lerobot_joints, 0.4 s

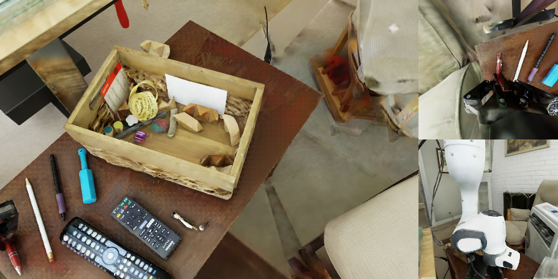R joints -40 48 -2 -136 -16 186 -15, 329 -272 18, 0 -1 -100, 18 98 -1, 10. Camera 641 -85 545, -31 33 -89, 74 68 -1
{"j1.pos": -40.2, "j2.pos": 47.8, "j3.pos": -2.0, "j4.pos": -136.5, "j5.pos": -16.1, "j6.pos": 185.8, "j7.pos": -14.8, "grip.pos": 11}

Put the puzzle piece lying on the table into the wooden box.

{"j1.pos": -41.4, "j2.pos": 40.1, "j3.pos": -0.7, "j4.pos": -141.1, "j5.pos": -16.3, "j6.pos": 182.0, "j7.pos": -14.8, "grip.pos": 25}
